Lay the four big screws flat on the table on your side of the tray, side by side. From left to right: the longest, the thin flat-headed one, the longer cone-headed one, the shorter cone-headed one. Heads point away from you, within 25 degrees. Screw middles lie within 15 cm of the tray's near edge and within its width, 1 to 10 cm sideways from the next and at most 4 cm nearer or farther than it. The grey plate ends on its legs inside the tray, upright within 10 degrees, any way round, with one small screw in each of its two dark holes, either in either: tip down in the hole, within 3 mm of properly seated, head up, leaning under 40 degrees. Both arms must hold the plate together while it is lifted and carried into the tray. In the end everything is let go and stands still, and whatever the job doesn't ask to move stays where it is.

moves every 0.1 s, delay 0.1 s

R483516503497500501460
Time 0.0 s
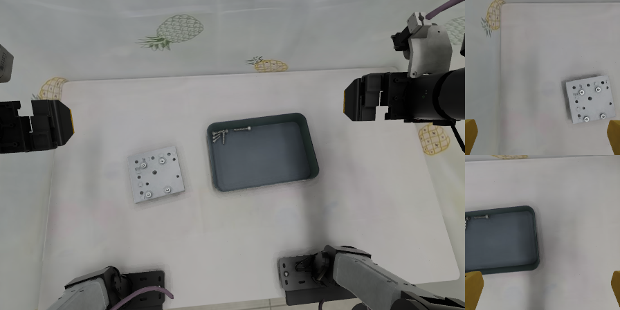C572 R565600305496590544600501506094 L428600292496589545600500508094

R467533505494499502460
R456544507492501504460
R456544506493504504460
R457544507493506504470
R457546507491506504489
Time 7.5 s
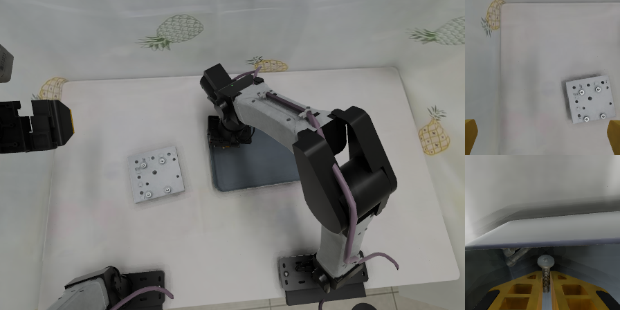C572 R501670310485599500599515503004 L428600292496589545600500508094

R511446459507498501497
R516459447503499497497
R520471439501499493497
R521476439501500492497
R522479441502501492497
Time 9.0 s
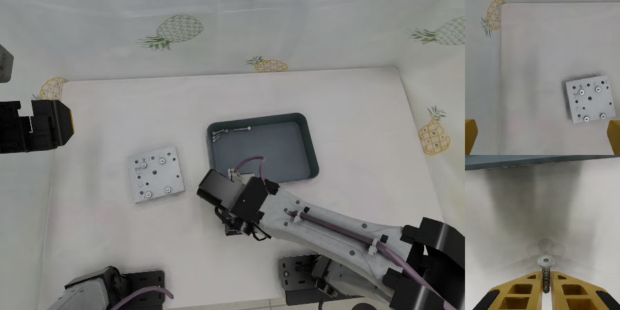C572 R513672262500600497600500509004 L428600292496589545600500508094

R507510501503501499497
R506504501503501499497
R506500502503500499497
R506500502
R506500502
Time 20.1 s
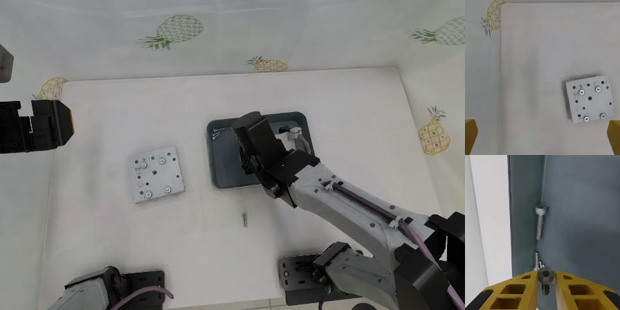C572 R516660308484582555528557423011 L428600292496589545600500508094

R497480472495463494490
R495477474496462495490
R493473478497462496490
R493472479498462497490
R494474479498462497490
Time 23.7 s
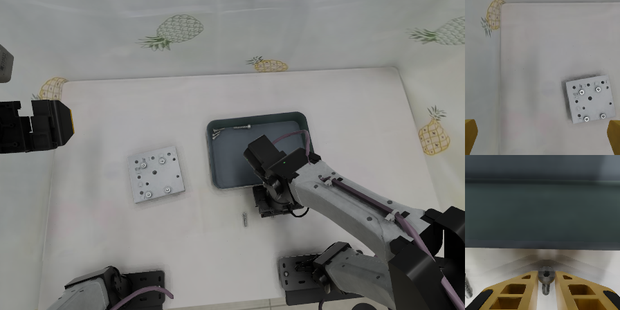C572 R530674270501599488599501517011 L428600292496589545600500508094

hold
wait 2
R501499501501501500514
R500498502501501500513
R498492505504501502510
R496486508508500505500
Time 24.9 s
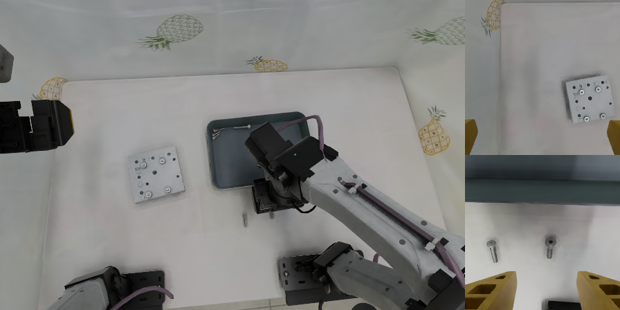C572 R528660273499600491599503517053 L428600292496589545600500508094

R485498556513501501500
R485505562516501501500
R485505565518501500500
R485505566518501500500
R486506567518502499500
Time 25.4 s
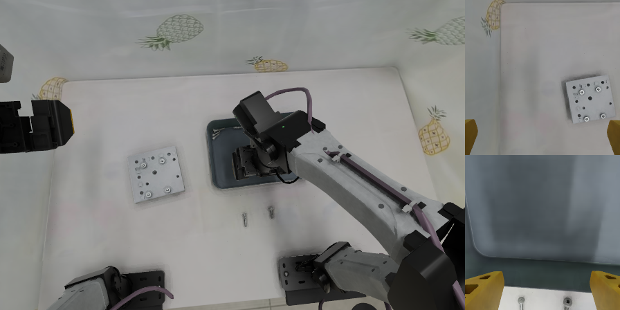C572 R518660298491599514598506517063 L428600292496589545600500508094

R490513561514503498500
R494520554510503497500
R500522540504503496500
R503519530500503495500
R504510522500503496500
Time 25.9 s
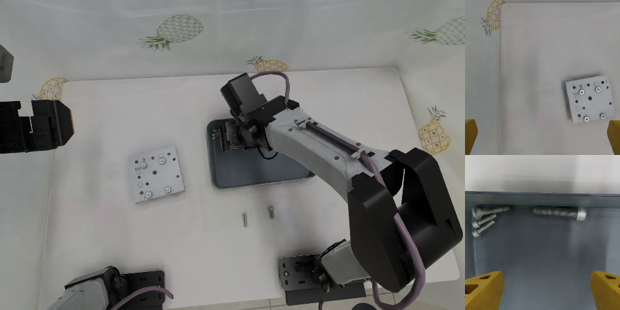C572 R513667314492597524599505516063 L428600292496589545600500508094

R504503517502502497500
R505500513502502498500
R505500512502502498500
R505500512502502498500
R505500511502502498500
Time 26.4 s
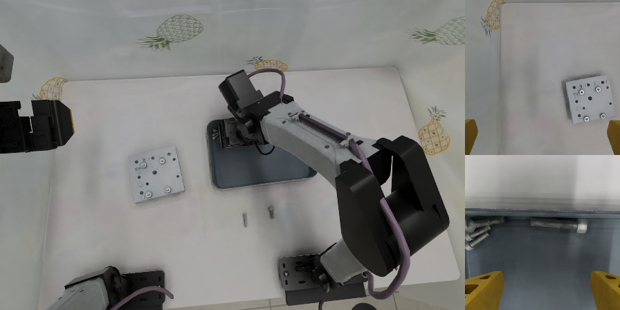C572 R513668316493597524599504515063 L428600292496589545600500508094

R504501509
R503501505
R501501503
hold
hold
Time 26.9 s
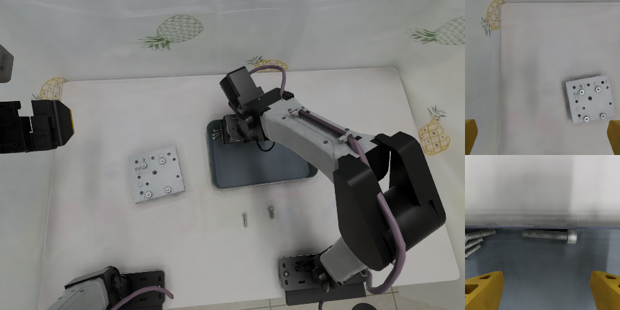C572 R514668318495597525599502514063 L428600292496589545600500508094

hold
hold
R500503505
R500507510499501499500
R500510512
R500510511498502499500
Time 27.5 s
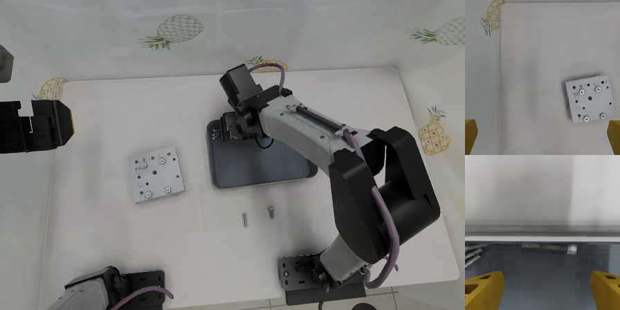C572 R513670322495597525599501513063 L428600292496589545600500508094

R500508508
R500507506498501500500
R500507504
R500506502498501499500
R500507500
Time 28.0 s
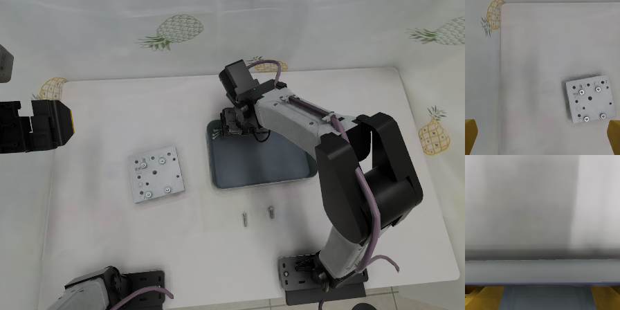C572 R514673325497597524599501512063 L428600292496589545600500508094

R499508499498500499500
R500507498
R499504498
hold
hold
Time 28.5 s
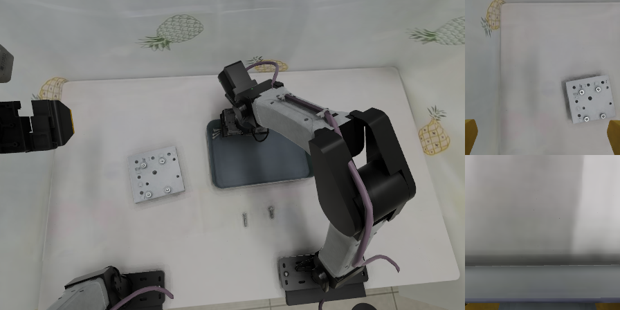C572 R514675325498598522599500512063 L428600292496589545600500508094

hold
R499502499
R500503499498500500500
R499503499
R500503498
R500503497
R501503496
R501503497
R501503497
R501503497
R500503497
R500503497
R501503497
R501503497
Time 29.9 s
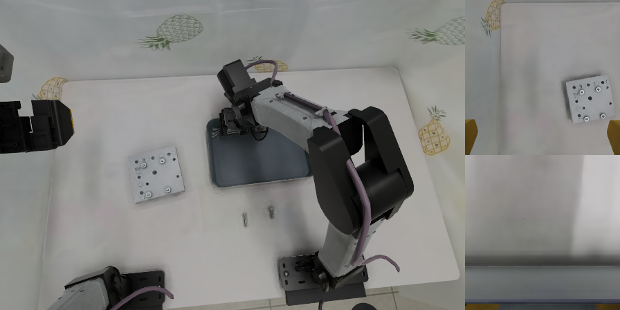C572 R513675325498598522599500512063 L428600292496589545600500508094

R501503497
R501503498
R501503498
R501502498
R501503498499500499478
R501502498500500500478
R501502498500500500489
R501503497499500499495
R501502497499500499495
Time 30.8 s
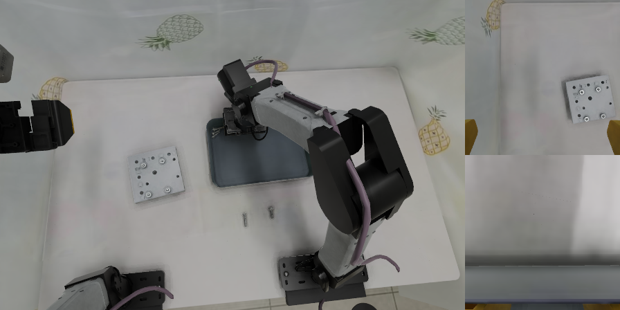C572 R513675325498598522599500512046 L428600292496589545600500508094

R501502498500500500495
R501502498500500500505
R501502497
R501502497
R501502497
R501502497
R501502497
R501502497
R501502497
R501502497
R501502497
R501502497
R501502497
R501502497
R501502497
R501502497
R502494494501499500500
R502486490502499501500
R503470485505499502500
R501454484509498505500
R495445483511493506500
R489440484513488506500
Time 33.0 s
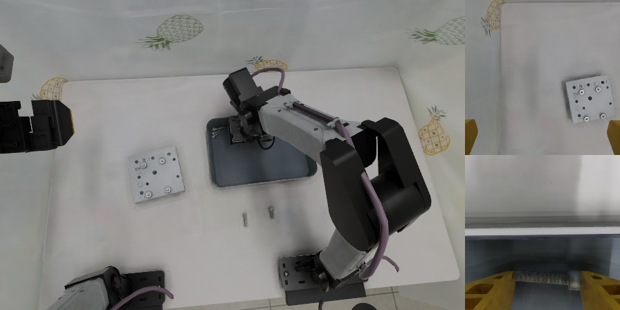C572 R517672318498598521599499512046 L428600292496589545600500508094

R486452475509478503500
R485466467504471500500
R485474462502466498500
R483475462502464498500
R483472463502463498500
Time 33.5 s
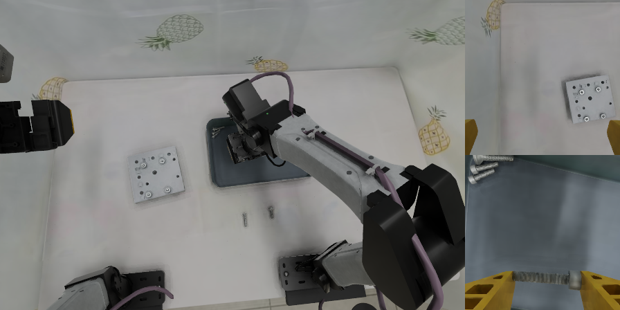C572 R515663302494598517590498543046 L428600292496589545600500508094

R483471463502463499500
R484471463502463499500
R484472462502463500500
R484473462501463500500
R484474462501463500500
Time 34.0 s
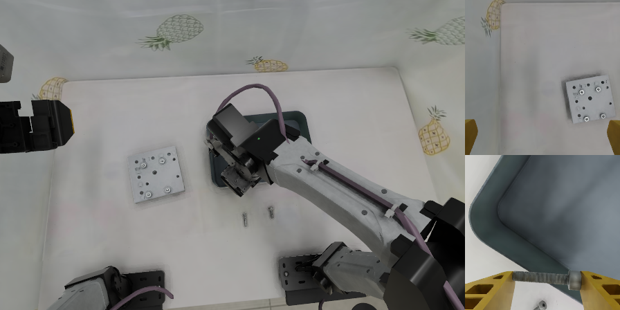C572 R512658285496600507562497579046 L428600292496589545600500508094

R484477462500463500500
R484477464501464501500
R484485467501466502500
R485491470501467503500
R488508473500471503500
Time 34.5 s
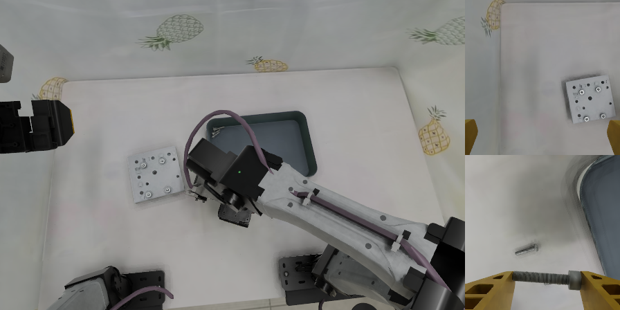C572 R509657270502600500525499597046 L428600292496589545600500508094

R490521476500474503500
R490529480500478504500
R491533483500480503500
R493527489500486503500
R493519495500491503500
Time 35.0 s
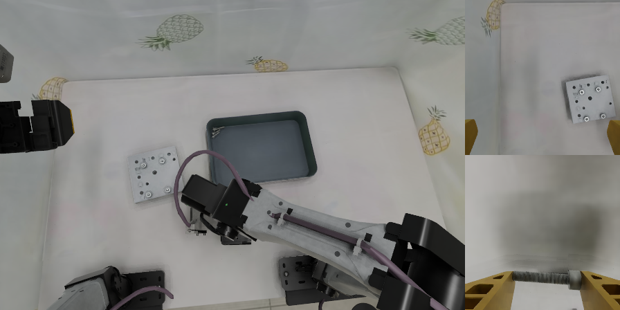C572 R509672260505600498495503600046 L428600292496589545600500508094

R490509499501495505500
R489504500502496505500
R490500500502497505500
R490500500501497505500
R490499500501497505500
R490499500501497505500
R490499500501497505500
R490499500501497505500
R490499500501497505500
R490499500501497505500
R490499500501497505500
R490499499501497505500
R490499499501497505500
R490499500501497505500
R490499500501497505500
R489499500502497505522
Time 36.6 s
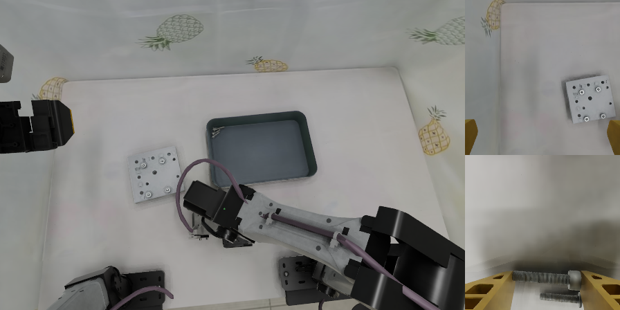C572 R509675260505600497493503600046 L428600292496589545600500508094

R489498500502497506522
R488490502503497508513
R500500500500500500500
R500500500500500500500
hold
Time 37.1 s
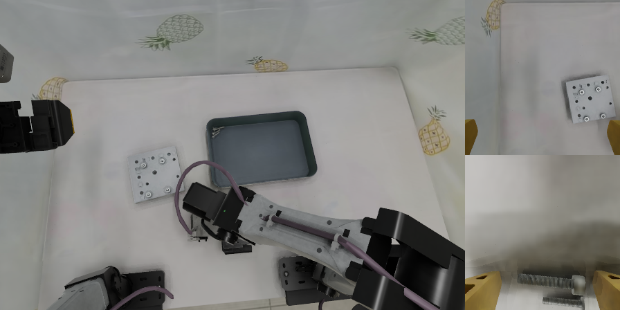C572 R508676259504600497492503600067 L428600292496589545600500508094

R498500501
R495492503502500504500
R492484504504500508500
R494462507503500505500
R495441510501500502500
R485436528503500507460
R476442543505499513460
R478456556505497515475
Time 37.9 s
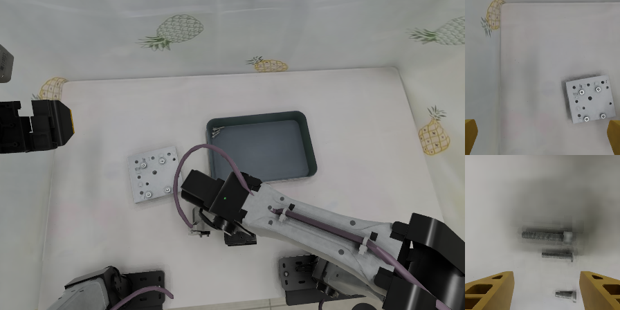C572 R510663262508599494495506600038 L428600292496589545600500508094

R478466564505495516494
R479474569505493516500
R479477569505492515500
R478476570506491516500
R476475571507491517500
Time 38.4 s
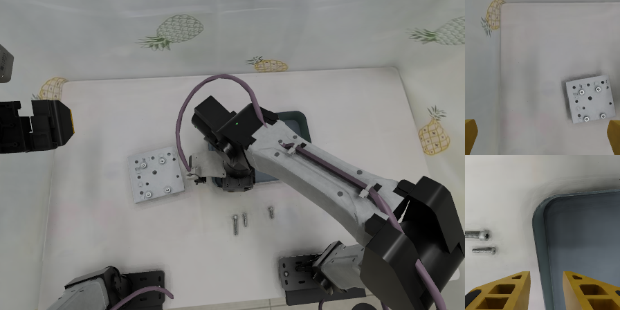C572 R506656291495600495496505600023 L428600292496589545600500508094

R476477572507492518500
R476478573507492518500
R479484561507493515500
R481489548507493513500
R482488540506494512500
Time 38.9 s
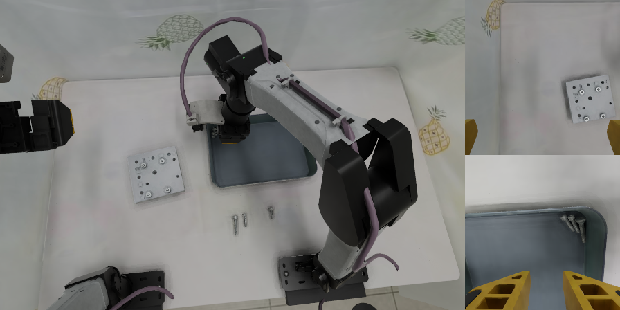C572 R501657316481598496492502600023 L428600292496589545600500508094

R482485541506495512500
R485497535504497509500
R488511526502497506500
R489516517500498504500
R490512515500498503500
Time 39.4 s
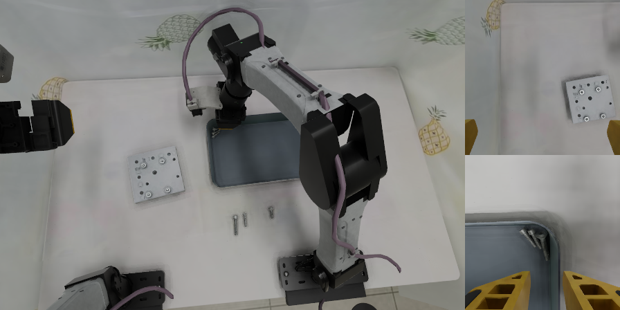C572 R499665325477597493490505599023 L428600292496589545600500508094

R490502512502499503500
R491496509503499504500
R491483511506499505500
R491480511506499505500
R491480511506499505500
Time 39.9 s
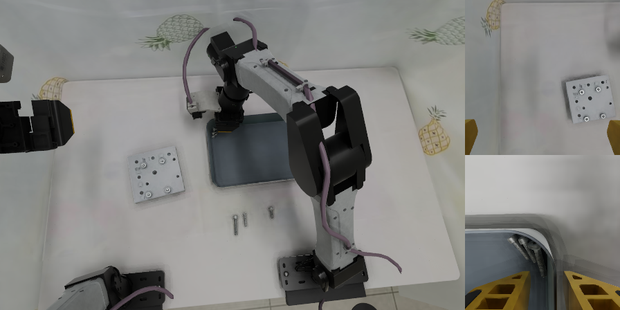C572 R499670326478597490490508599023 L428600292496589545600500508094

R491480511506499505500
R491481510506499505500
R493483508505499504500
R496486505504499503500
R497487503503499502500
R498490502
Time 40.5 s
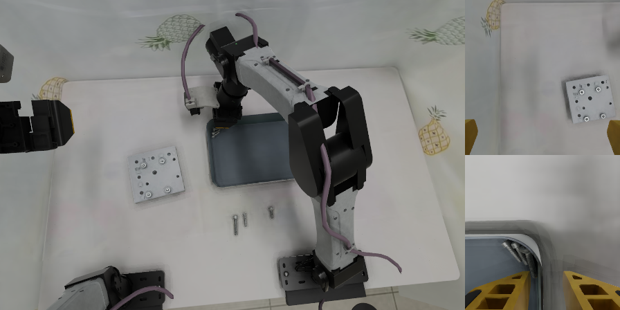C572 R497667328474596493489504599023 L428600292496589545600500508094

R499495501
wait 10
R502507499498500498500
R503514499497501498500
R502519500497501497500
R503524500495501497500
R503524499495501496500
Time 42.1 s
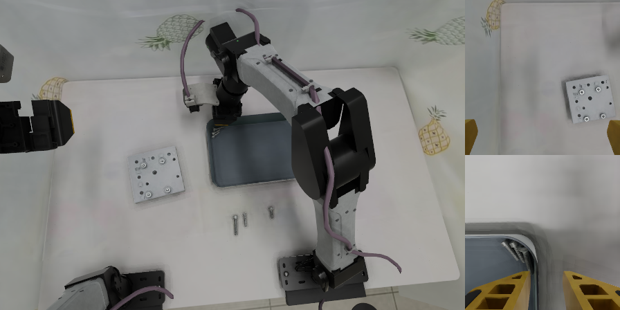C572 R496666329473596494488503599023 L428600292496589545600500508094

R503527499495501496500
R502526500495501496500
R502523500495501497500
R503524500495501497500
R503523499496501497500
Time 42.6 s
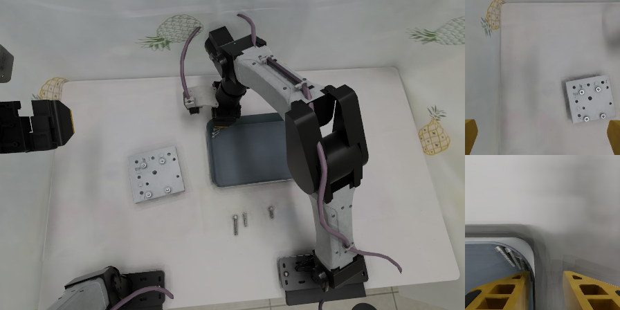C572 R496670329475596492488505599023 L428600292496589545600500508094

R502521499496501497500
R503523499495501497500
R503524499495501497500
R503523499496501497500
R503520499496501497500
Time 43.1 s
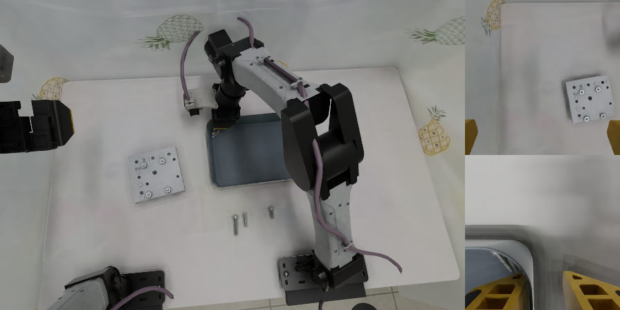C572 R496673328476597490488508599023 L428600292496589545600500508094

R503517499496501497500
R503517499497501497500
R502517500497501498500
R503517498497501497500
R503514498497500497500
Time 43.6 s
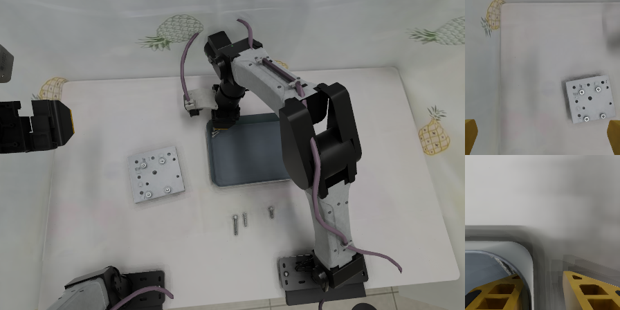C572 R496675328477597488488509599023 L428600292496589545600500508094

R503508499
R502506500
R502505500
R502505499
R502505499
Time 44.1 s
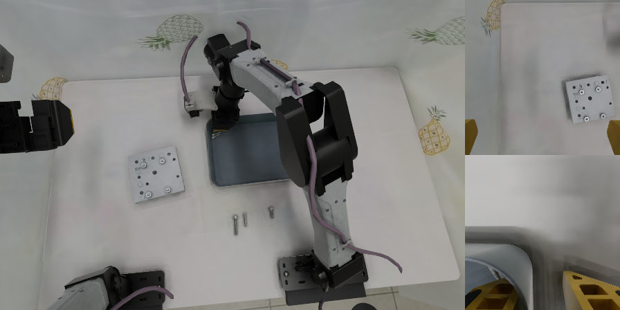C572 R496675329477597488488510599023 L428600292496589545600500508094

R503505499
R503505499
R502505499
R502505498
R502505498
R502505498
R502504496
R502503493
R503503491498500499514
R503502488498499499514
R503502487498499499518
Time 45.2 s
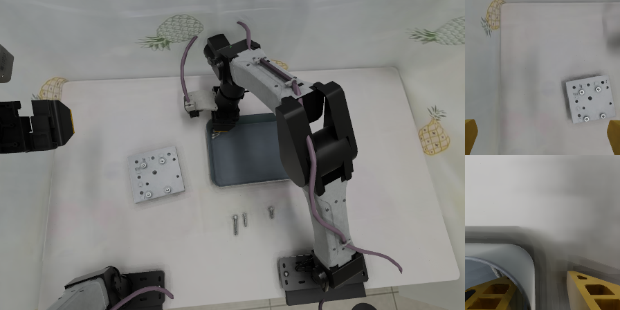C572 R496675328477596486488511599035 L428600292496589545600500508094

R503501487499499498511
R503502489499499498513
R503502491499499498508
R503502493
R502502494
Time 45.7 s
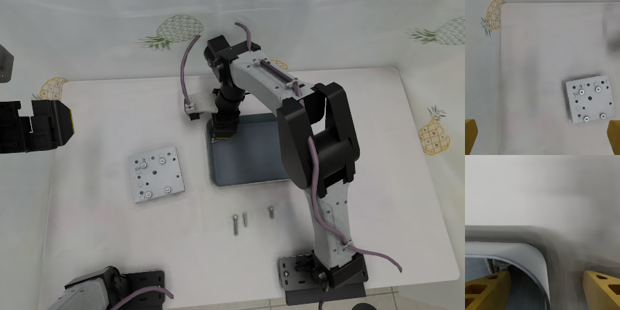C572 R497675326477596486488512599053 L428600292496589545600500508094

R502502494
R502502494
R503502494
R503502494
R502502494
R502502494
R502502494
R502502494
R502502494
R502502494
R502502494
R503502494
R503502494
R502502494
R502502494
R502503494
R502502494
R502500495500500499500
R502497497501500500500
R502490498503500500500
R502483499504500501500
R502469498507500503500
R503455498510500504500
R501448499511500505500
R497444502512500507500
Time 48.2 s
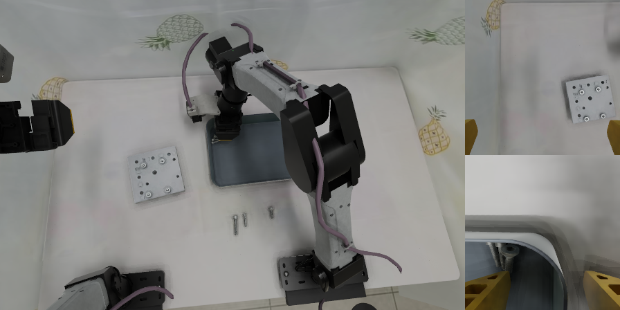C572 R499673325479597488488510599053 L428600292496589545600500508094

R498452498509500507500
R501463491505500505500
R503468485507497502465
R504468482510494499465
R503472481517488495483
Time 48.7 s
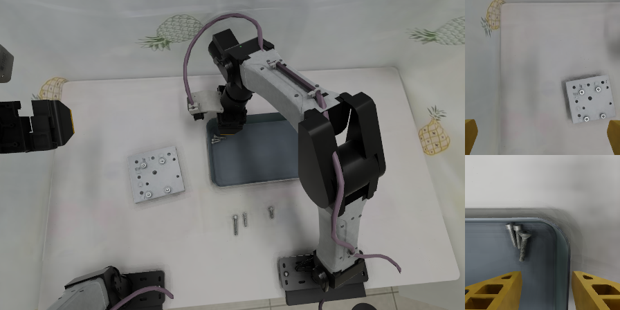C572 R501665323479597493488504599027 L428600292496589545600500508094

R500478482523482492500
R499494484522482491500
R502507486518483490500
R504510493510489492500
R503507497504494494500
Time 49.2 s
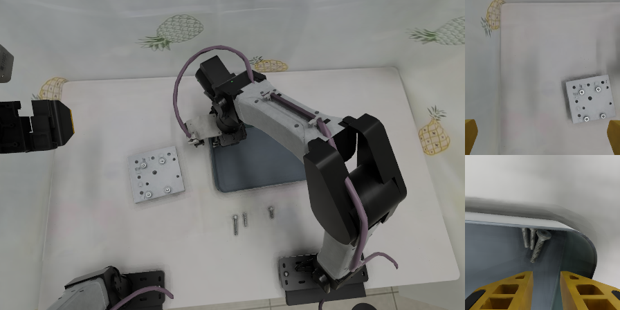C572 R501669316491599510469488594019 L428600292496589545600500508094

R498498503503497499500
R496497501503497501500
R494491502503497503500
R494489501503498503500
R494489500503498503500
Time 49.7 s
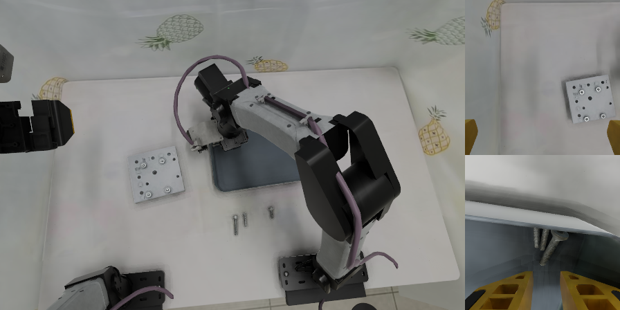C572 R503672316496599510466489593019 L428600292496589545600500508094

R494489500503498503500
R494489500503498503500
R496490500502498503500
R497490500502499502500
R498492500
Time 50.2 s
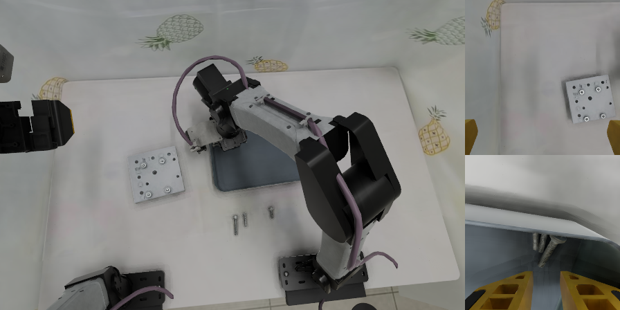C572 R502671316495599512464487593019 L428600292496589545600500508094

R498495499
R499499498
hold
hold
hold
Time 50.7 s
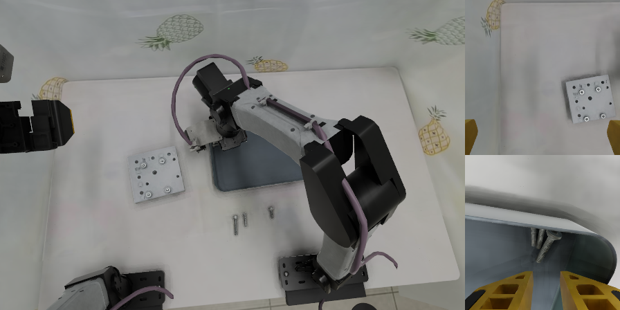C572 R502669316494599513464486592019 L428600292496589545600500508094

hold
R501500500498508502500
R502500500496516503500
R502501500495522504500
R502501500495526505500
R504501502495527505500
